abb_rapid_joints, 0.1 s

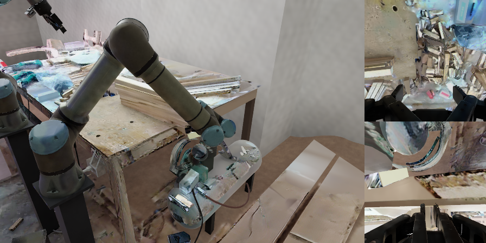R joints 50 -49 97 -96 -35 -137, 614 -366 20, 22 88 -42, -97 25 1, 18. L joints 72 -127 112 -104 -81 -15, 374 370 430, 49 1 -87, 1 100 2, 88. Camera -199 -1113 649, 63 61 -48, 70 -72 0
T_ROB_R: MoveAbsJ [49.7,-49.1,97.2,-96.1,-35.3,-137.3], vmax, fine, tool0;
T_ROB_R: g_MoveTo 17.5;
T_ROB_L: MoveAbsJ [71.6,-126.8,112.0,-103.6,-81.3,-14.6], vmax, fine, tool0;
T_ROB_L: g_MoveTo 87.6;

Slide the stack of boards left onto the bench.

T_ROB_R: MoveAbsJ [50.6,-49.8,98.8,-97.9,-34.5,-136.1], vmax, fine, tool0;
T_ROB_R: g_MoveTo 0.0;
